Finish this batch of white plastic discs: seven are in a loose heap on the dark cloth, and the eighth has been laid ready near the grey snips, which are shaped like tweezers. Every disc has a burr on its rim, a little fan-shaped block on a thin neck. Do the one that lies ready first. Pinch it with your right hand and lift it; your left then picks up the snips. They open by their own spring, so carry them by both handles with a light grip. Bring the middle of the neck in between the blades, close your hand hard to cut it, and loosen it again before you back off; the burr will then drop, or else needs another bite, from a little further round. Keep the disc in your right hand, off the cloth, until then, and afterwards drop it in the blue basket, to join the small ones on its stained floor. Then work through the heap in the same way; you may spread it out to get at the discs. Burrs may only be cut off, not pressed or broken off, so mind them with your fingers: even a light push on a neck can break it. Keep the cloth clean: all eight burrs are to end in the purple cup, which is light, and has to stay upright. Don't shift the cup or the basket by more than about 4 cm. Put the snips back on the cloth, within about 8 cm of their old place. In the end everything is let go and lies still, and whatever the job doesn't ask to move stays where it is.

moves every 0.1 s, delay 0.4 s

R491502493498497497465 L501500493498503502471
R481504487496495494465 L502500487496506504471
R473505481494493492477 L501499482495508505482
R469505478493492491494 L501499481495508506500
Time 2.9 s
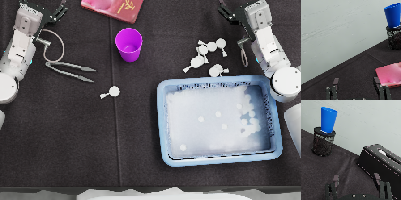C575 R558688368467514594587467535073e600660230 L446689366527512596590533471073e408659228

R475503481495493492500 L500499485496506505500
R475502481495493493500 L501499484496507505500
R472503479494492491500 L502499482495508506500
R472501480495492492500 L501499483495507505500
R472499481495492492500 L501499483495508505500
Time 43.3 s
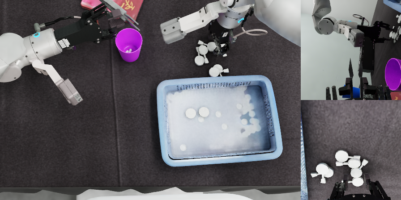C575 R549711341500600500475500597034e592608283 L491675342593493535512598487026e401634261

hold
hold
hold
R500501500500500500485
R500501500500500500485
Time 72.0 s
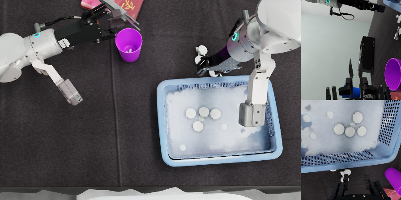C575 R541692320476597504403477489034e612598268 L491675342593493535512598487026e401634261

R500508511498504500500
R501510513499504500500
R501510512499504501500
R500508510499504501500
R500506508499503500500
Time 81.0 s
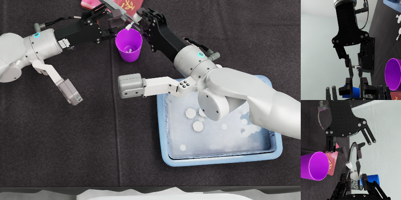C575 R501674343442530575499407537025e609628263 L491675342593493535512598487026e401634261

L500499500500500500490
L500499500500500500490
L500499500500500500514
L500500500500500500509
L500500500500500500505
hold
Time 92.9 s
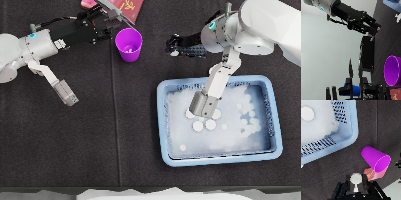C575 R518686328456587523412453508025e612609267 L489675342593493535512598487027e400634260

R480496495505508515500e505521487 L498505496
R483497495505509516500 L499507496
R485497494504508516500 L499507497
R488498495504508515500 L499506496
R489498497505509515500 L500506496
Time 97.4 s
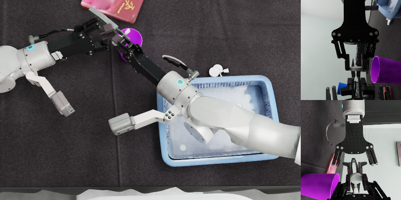C575 R488681331430517569487402512025e605640259 L486682338593493535512598487017e401636259

L500500501500500500514
L500500500500500500509
L500500500500500500505
hold
hold
hold
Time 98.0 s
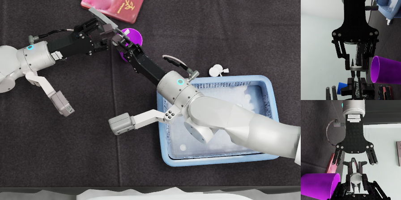C575 R488681331430517569487402512025e605640259 L486682338594493535512598487027e401636259

hold
hold
hold
hold
hold
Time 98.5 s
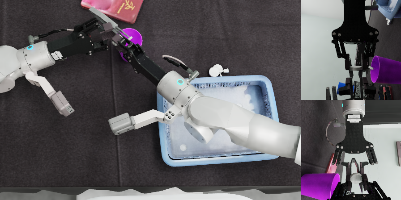C575 R488681331430517569487402512025e605640259 L486682338594493535512598487027e401636259

hold
R510497491
R519495482
R528500478497497494500
R530503477494494487500
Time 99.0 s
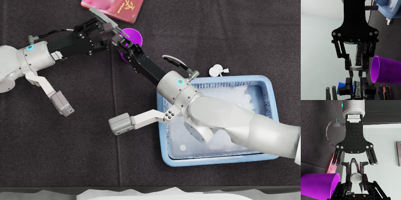C575 R488681331430517569487402512025e607639258 L486682338594493535512598487027e401636259

R524499487496496489500
R524500489497495490500
R529506485495493488500
R527505491497496490500
R527504492497496490500
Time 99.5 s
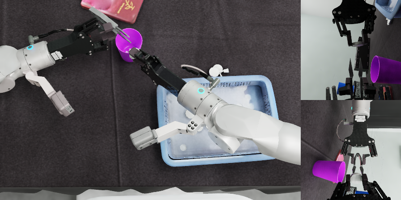C575 R500679322429529564475404515025e616630252 L486682338594493535512598487027e401636259

R530508487495493487500
R528506492496495489500
R528505492497496489500
R531508488495494487500
R527506491496495490500
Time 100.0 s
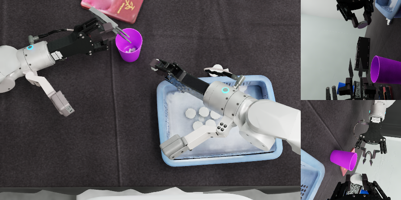C575 R513683315430548552454413518025e624620246 L486682338594493535512598487027e401636259

R527505492497495490500
R532508488495494487500
R527505492496496490500
R526506493497495490500
R530511489495493486500
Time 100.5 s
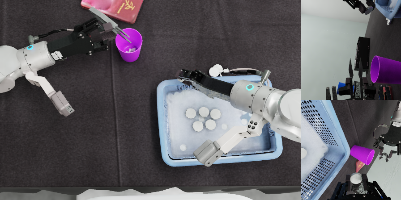C575 R526686310436564541436425518025e628612238 L486682338594493535512598487027e401636259

R525508494497496489500
R521510495497495490500
R526518490495493486500
R518512495497496490500
R515514494496495490500
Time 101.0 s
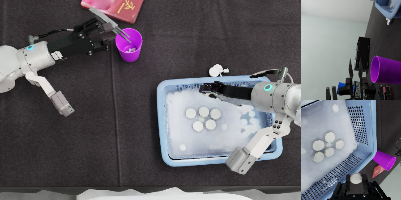C575 R540691305447579530421441516025e630608235 L486682338594493535512598487027e401636259

R521523490494492486500
R522524490494492486500
R520522491494493487500e496510511
R511512495496496491514e496509509
R502504497498498495509
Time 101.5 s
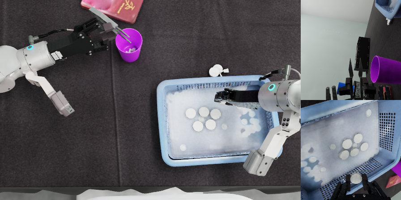C575 R551699301464592518408462509025e629609237 L486682338594493535512598487027e401636259

R499495500497496492505
R499488502495493488500
R494468515495491486500
R491453524495491485500
R491467522500494492500
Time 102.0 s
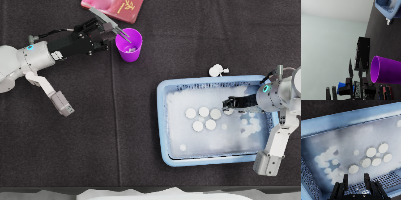C575 R557704297480598508402480504034e626611244 L486682338594493535512598487027e401636259

R496488512502498498500
hold
hold
hold
hold
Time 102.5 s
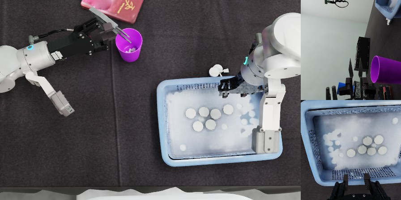C575 R554691304497600501400498494034e620609257 L486682338594493535512598487027e401636259

R500487501495500500466
R499473503491500499466
R497463514490500498480
R496458520487499498500
R496467533488499497500
R495480540489499496500
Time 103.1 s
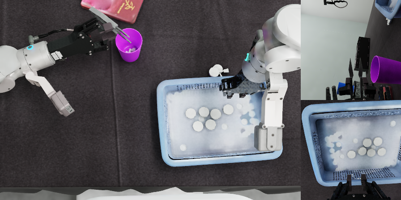C575 R554686303498600493400497494001e616604261 L486682338594493535512598487027e401636259

R497492526493500497500e456470527
R499510522496500497500e464490521
R497523520494500498500
R496522513494500498500
R499527505496500498500
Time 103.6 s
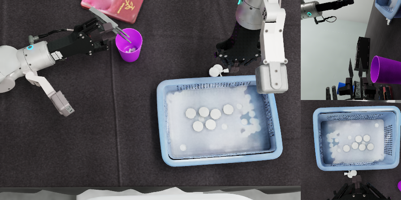C575 R550674314500596470400498493000e599586277 L486682338594493535512598487027e401636259

R500534502e485515510
R499537499e487517508
R501524498498500499500
R500521497
R500521499
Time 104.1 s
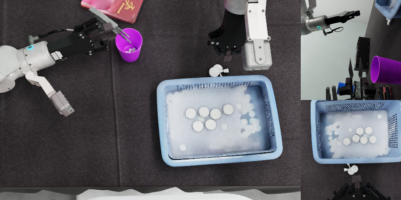C575 R548686320502593464400499493000e586589284 L486682338594493535512598487027e401636259

R499520498
R498515499
R498512499498500501500
R498510499
R499510499
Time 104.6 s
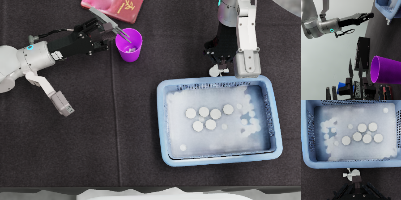C575 R549697320503593463400501493000e583596286 L486682338594493535512598487027e401636259

R499509499
R499508499
R499508499
R498506499
R498503499
